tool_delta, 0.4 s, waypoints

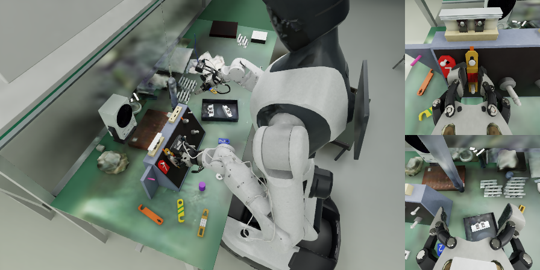R -27 787 952, -80 56 19, 25 3 97, 120. L -134 836 539, -86 39 32, 35 0 94, 24. Camera 995, 0 79 62, 100 0 0

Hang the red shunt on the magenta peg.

L498500490500500499476
